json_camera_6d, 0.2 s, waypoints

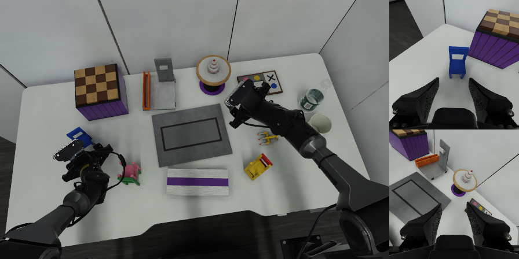R 125 -91 770, -39 -33 86, 64 -77 -1, 53. L -349 77 815, -46 -31 83, 79 -57 22, 66. Camera 860, 0 -37 -93
{"right": {"position": [0.125, -0.091, 0.770], "rotation": [-0.662, -0.546, -0.513, 0.639, -0.769, -0.007], "gripper": 0.053}, "left": {"position": [-0.349, 0.077, 0.815], "rotation": [-0.408, -0.761, -0.504, 0.790, -0.572, 0.223], "gripper": 0.066}}

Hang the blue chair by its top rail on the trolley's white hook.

{"right": {"position": [0.125, -0.091, 0.770], "rotation": [-0.662, -0.547, -0.513, 0.640, -0.769, -0.006], "gripper": 0.053}, "left": {"position": [-0.347, 0.068, 0.814], "rotation": [-0.386, -0.761, -0.521, 0.799, -0.558, 0.223], "gripper": 0.066}}
